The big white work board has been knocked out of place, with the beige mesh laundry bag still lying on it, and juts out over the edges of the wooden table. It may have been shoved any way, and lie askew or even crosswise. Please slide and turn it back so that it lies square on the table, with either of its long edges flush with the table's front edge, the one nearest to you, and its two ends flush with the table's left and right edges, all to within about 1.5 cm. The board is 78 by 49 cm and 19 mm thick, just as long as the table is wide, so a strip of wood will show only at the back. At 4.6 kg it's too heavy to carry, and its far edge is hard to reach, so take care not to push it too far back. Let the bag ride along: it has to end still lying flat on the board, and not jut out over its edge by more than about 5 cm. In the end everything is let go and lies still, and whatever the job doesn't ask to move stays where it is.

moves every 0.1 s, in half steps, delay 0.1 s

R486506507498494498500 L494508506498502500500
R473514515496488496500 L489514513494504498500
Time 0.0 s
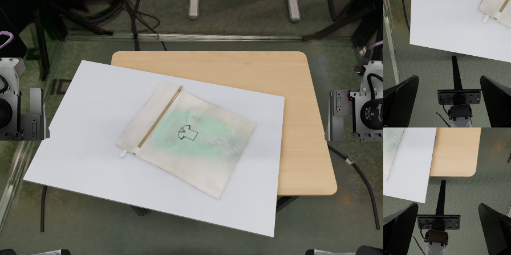C563 R584643319500590544600500501087 L409641320501588547600501496087

R453528526492482494500 L481528521490506496500
R440540535490476491500 L475538529488510495500
R438548537487476489500 L477540529488512493500
R438550533487478487500 L479538529490514491500
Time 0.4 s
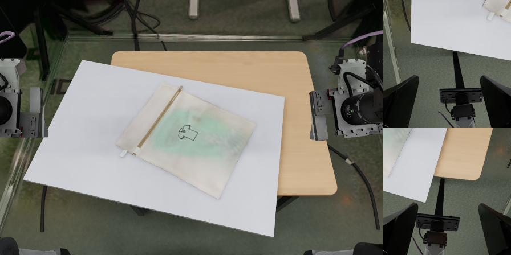C563 R575646323496592540599498514087 L405646323502591541600499496087

R439548529489480487500 L479538529492514490500
R437548525489480487500 L480536531494514490500
R435548521491482484500 L480538531493514488500
R435550517491482484500 L479540529493514488500
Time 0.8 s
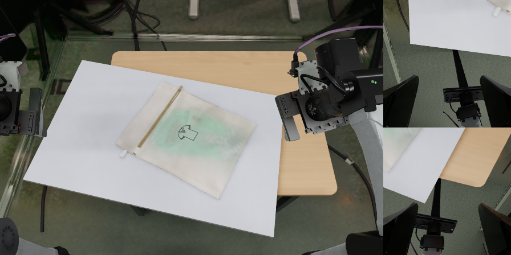C563 R563654327495594533595494529087 L401653326507594533600495493087

R435550513491482484500 L477538529495514486500
R436550507491482482500 L477538527495514486500
R434552503493482482500 L479538525497514486500
R434552499493482482500 L479538525497512486500
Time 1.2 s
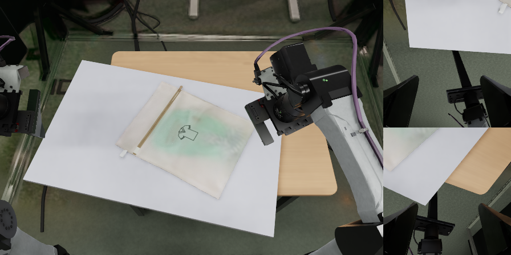C563 R551661329497596528590490543087 L396661329513596527599489490087

R436552495495482482500 L479536523499512486500
R438552493495482480500 L479540521497512484500
R437552489495482480500 L479540521497512484500
R437554485497482480500 L479542519497510482500
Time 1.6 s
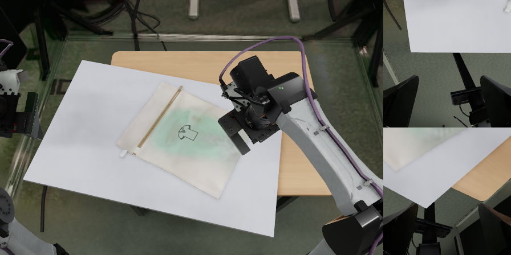C563 R538669328500597525582485556087 L392668332519596522598483487087

R439554481497482480500 L479540517499510482500
R443554477497482480500 L479538515501510482500
R443554475499482478500 L479538515501510482500
R444554471499480478500 L481540513501510482500
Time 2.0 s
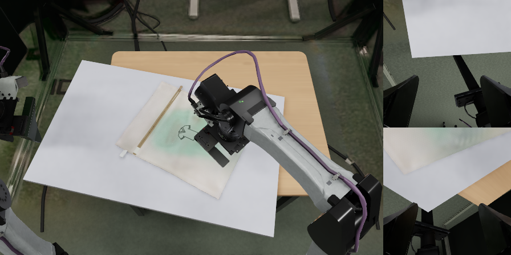C563 R526676324504597523572481567087 L387676333526595517596476486087

R446554467499480478500 L483542513501508482500
R450554462501480478500 L483542511501508480500
R454556460503482478500 L482544509501508480500
R456556458503482478500 L484546507501508480500
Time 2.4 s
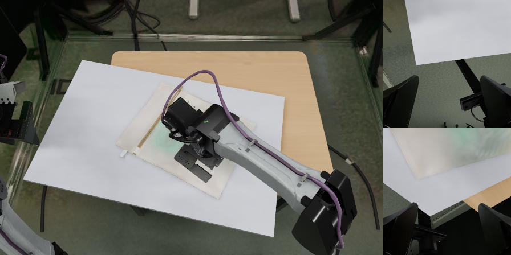C563 R515684318508597524560476577087 L382684334532593515594470484087

R458556458505480478500 L484546505503506480500
R460556454505480478500 L486544505503506478500
R464554454505480478500 L488546501503504478500
R467556450507480478500 L490550498503504478500
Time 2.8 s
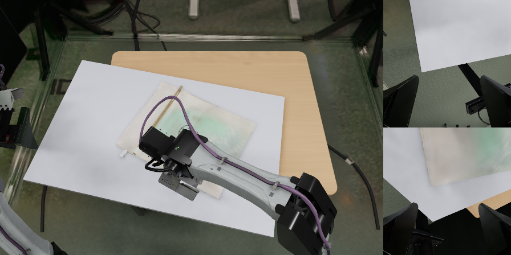C563 R505692311511596526547472584087 L378693334538591514592464483087

R471558449507480478500 L490548498503504478500
R477554449509482478500 L496548496503504478500
R488540467507488482500 L502538496501504480500
R497534474507492484500 L506532496501504482500
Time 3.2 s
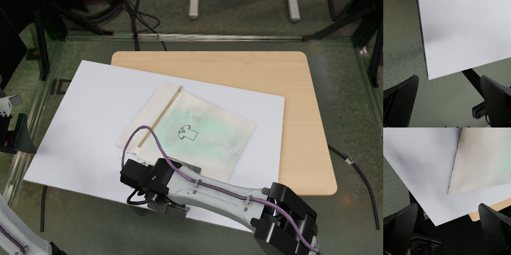C563 R497700301514594530533467589087 L375700334544589514589459482087

R503532478507492484500 L510526494501502482500
R505532478507492484500 L510526492499502482500
R505532476507492484500 L509526490499500482500
R505528480507494486500 L511526489497500482500
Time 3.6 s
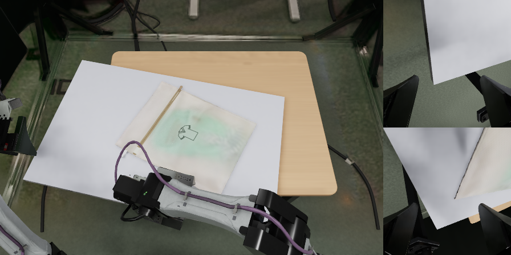C563 R495704298515594532527465590087 L373703334546588515588457481087

R509522486505496486500 L513522489497500482500
R514516493505500488500 L515518489497502484500
R516518493505500488500 L518516491497502484500
R516520493505500488500 L518514491497500486500
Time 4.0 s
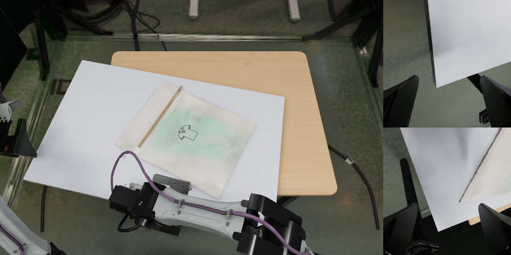C563 R493707295515593534523464590087 L372706334547587515587456480087

R515524489505498486500 L517518489497500484500
R515524489505498486500 L517518489497500484500
R518518491503498486500 L517516489497500484500
R520512495503500488500 L517512487497500484500
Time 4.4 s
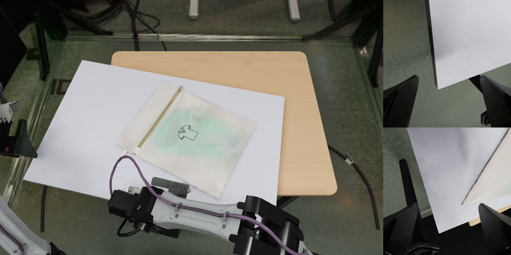C563 R492709294515593535522463590087 L372707334548587515587455480087

R520510499503502488500 L519510487495500486500
R520508499503502488500 L519508487495500486500
R522508499503502488500 L519508489495500486500
R520506497503502488500 L517506489495500486500
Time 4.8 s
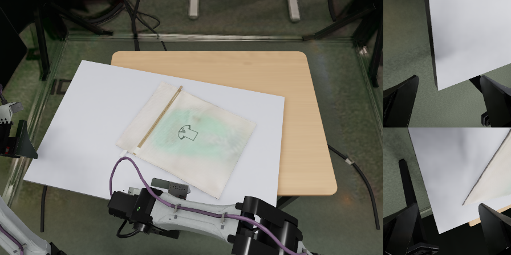C563 R492709294516592535521462590087 L373708334549586515587454480087

R518504497502500490500 L513502489495500488500
R514500497500500492500 L511498489496500492500
R512498497 L509494490496500494500
R508498498 L508492492
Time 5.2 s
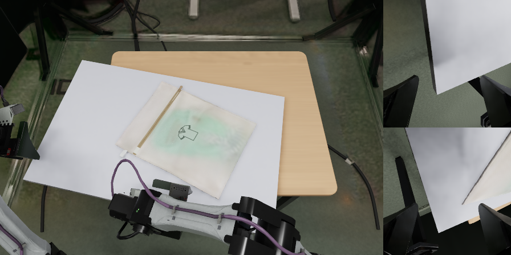C563 R493710294519591536520460589087 L374710333552584515585451480087

R504498498 L506494494
L502496496
hold
hold
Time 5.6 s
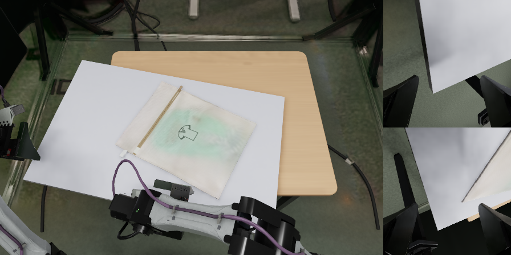C563 R495710294521591536520460590087 L375709332554583514584449481087

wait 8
R496508500502500504500 L498508500502498504500
R494518500 L498516500
R494524504 L502524500
R496532508 L498524508506498506500
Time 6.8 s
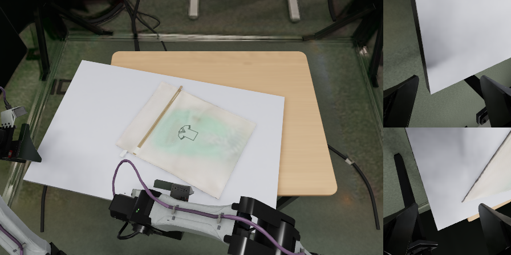C563 R495710294520591536520460590087 L376710331555582512583447482087

R503532514500498502500 L502520510508498508500
R505528520 L507516512508498508500
R505522526 L515508511508498508500
R506516532 L519494513508498508500
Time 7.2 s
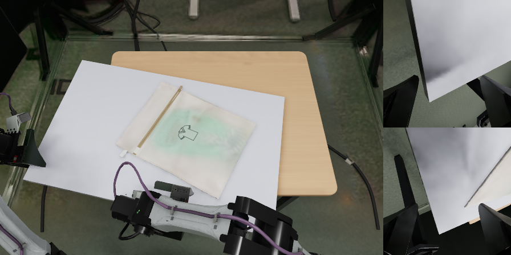C563 R495714294520591536520460590087 L378715328557582510582445483087

R505514526 L526480509504496500500
R505512516502498500500 L534468508502496492500
R502510508 L552460503497494482500
R504510508 L572454498493492472500
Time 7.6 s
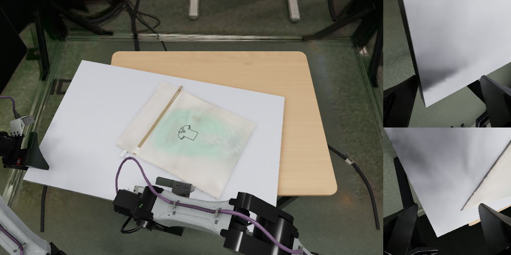C563 R495714297520591536521460589087 L379717327557582509582445484087

R504510510 L584450498490490466500
R505508512502496498500 L596446497488490463500
R505508512 L594448499490490462500
R504508510 L592450499490492464500
R506506510 L594450499490490464500
R508506510 L596450499490490466500
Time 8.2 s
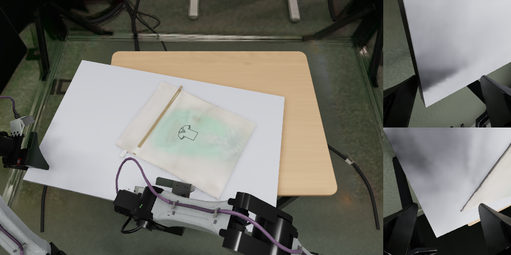C563 R495715297520591536520460589087 L379717327557582509582445484087

R513504511502496500500 L600452497490490466500
R515502513 L604450497488490467500
R517498515504494504500 L608450495486492467500
R515492517504494506500 L614450492484492465500
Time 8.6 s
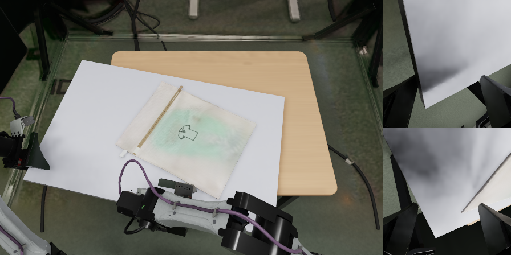C563 R498717297522591536518460590087 L380717327556582511583446484087

R513484519504494508500 L618450490484492465500
R509474522507494512500 L624448488484490463500
R507468524507494514500 L629448486482490461500
R509466522507494514500 L633446485482490459500
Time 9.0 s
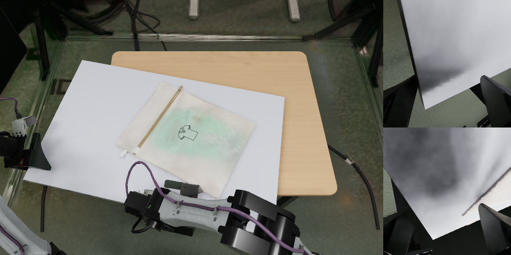C563 R502720297525590535516460590087 L380718327553584511584449484087

R505468522507494512500 L631444486480490455500
R507468524506494510500 L633444483480490455500
R509470524506494510500 L635444483480490455500
R505468524506496510500 L631442484482488455500
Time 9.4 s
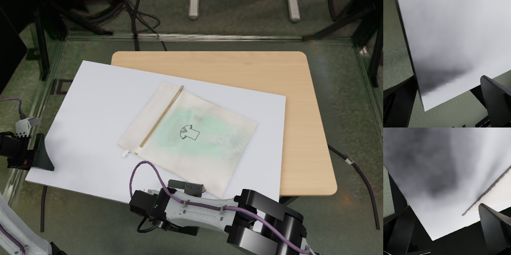C563 R505720297523591535515461591087 L382718327552585510585450484087

R507468526506496510500 L633440481482488455500
R509466526508494510500 L633440481480488457500
R505466526509494512500 L629438482480488457500
R507466526509494512500 L629436482480490457500
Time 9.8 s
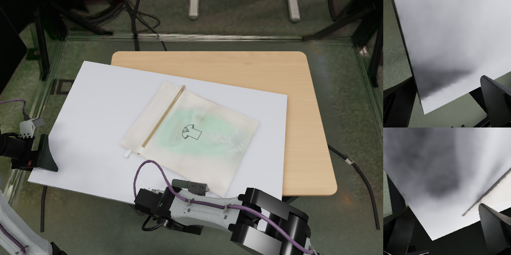C563 R508720298523591535514462591087 L385719326552585509585450485087

R507466528509494512500 L629434482482488457500
R509466530511494511500 L631432482482488459500
R514466531511494511500 L631432482482488459500
R514466531511494511500 L631430482482488461500
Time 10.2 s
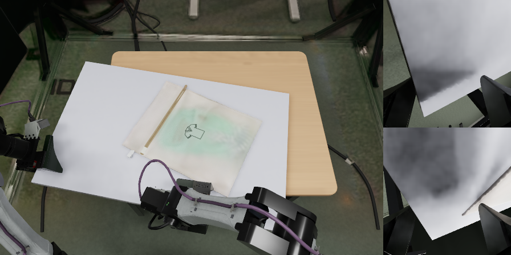C563 R511720298523591535513462592087 L389720325552585508585449486087

R512466533511494511500 L627426484482488461500
R512466535511492513500 L625426486482488463500
R510468536511492513500 L623426486484486463500
R512466535513492513500 L623424486484486463500
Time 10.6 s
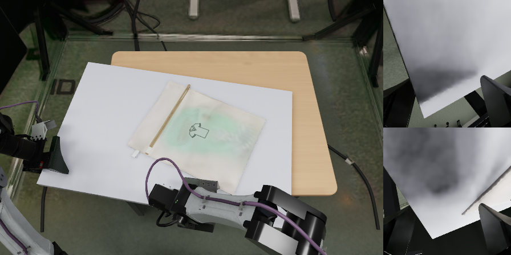C563 R516720299523591534512463592087 L393721324553585505585448487087

R512466537513490513500 L623426486486486465500
R510468538513490513500 L621424486486486465500
R510468540513490513500 L622424488486486465500
R510468542515490513500 L620424490486486467500
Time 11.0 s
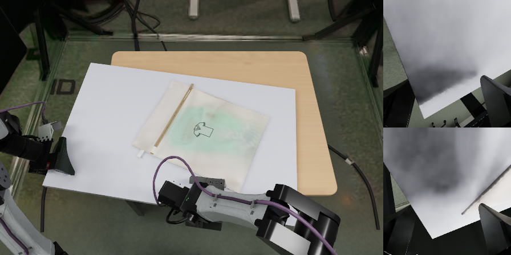C563 R521719300522592534510463593087 L398721323553585503585448489087

R510468542515490513500 L618422490486486467500
R512468541515490513500 L616422490488486467500
R512468543515490513500 L616422492488484469500
R512468543515490513500 L616422492488484469500
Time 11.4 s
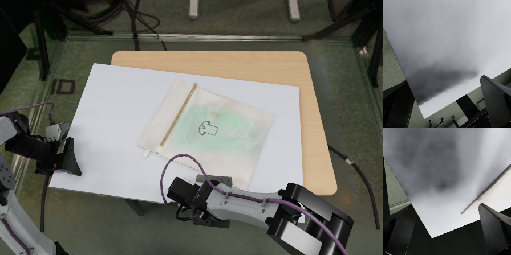C563 R526719302521592534508464593087 L403721322553585501585447491087

R512468545517490513500 L614422494488484469500
R510468548517490513500 L614420494490484468500
R510470548517490513500 L612420496490484468500
R512472549517490513500 L612420496493484470500
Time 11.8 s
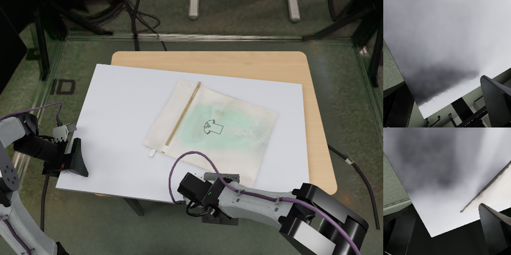C563 R532718303520592534506465593087 L409722322552585499585448493087

R513472551519488513500 L612418498495484470500
R513470551519488515500 L612418496494482468500
R513470553519488515500 L612420498496482468500
R511470556519488515500 L612420500496482468500
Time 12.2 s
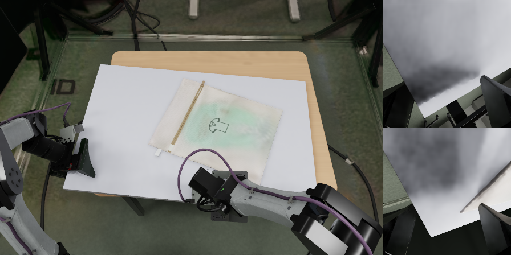C563 R538718305519592533504465594087 L414722321552586498585448494087

R511470558521488515500 L610420501498482468500
R509470560521486515500 L612420502498480468500
R509468560523486515500 L610420503500480468500
R509468562523486515500 L610420505500482468500
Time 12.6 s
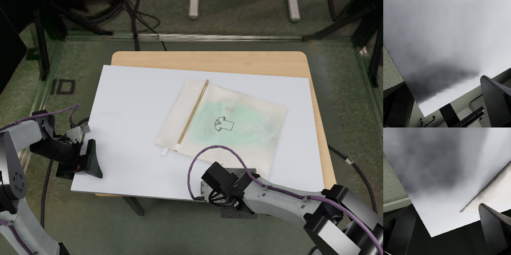C563 R544718307518593533502467594087 L420722320551586498586449496087

R507466564523486515500 L610420507500482468500
R505466564525488515500 L608420507502484468500
R501466564525488517500 L604420507502484468500
R493466560525490517500 L596420507502486466500
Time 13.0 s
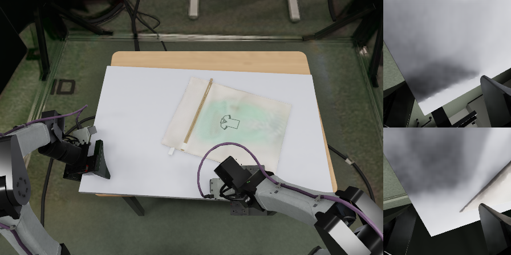C563 R551718309518593532499467595087 L426721319550587499587450498087

R485466557525492517500 L588422508502486466500
R477468553525492517500 L580422508504488466500
R472468551527494517500 L576422508504488466500
R472468547525494519500 L571424509505490470500
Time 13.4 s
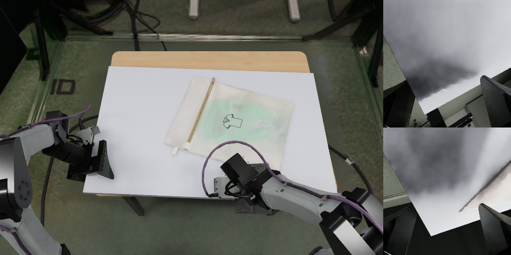C563 R553718310518593532498468595087 L428721319550587499587450499087

R472470547525496519500 L565428509505490472500
R474472541523496517500 L551434510505492480500
R476474537521496515500 L540438508505492486500
R478476535519496515500 L533442510506492490500
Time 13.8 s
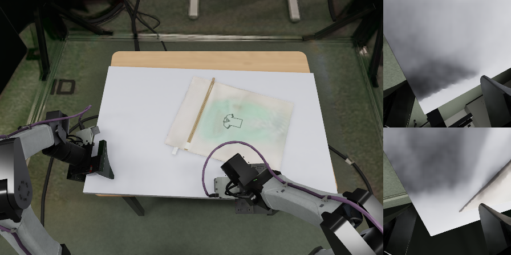C563 R553718310517593532498468595087 L428721319550587500587450500087

R478476531519496515500 L525442511508492492500
R477474527519496515500 L521442511508492492500
R479474523517496515500 L517444513508494492500
R479474521517496515500 L513448513508494492500
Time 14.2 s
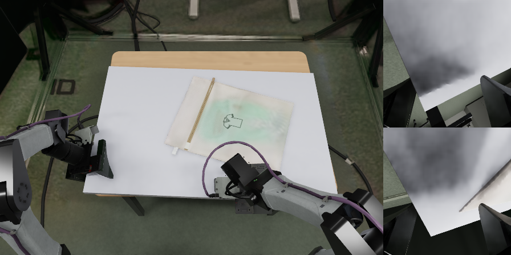C563 R553718310517593532498467594087 L427720319548588500588452500087

R481476519515496513500 L509448514508494494500
R481476515515496513500 L503450516510494496500
R483478515513498511500 L505450516510494496500
R483478515513498511500 L509454518508494494500
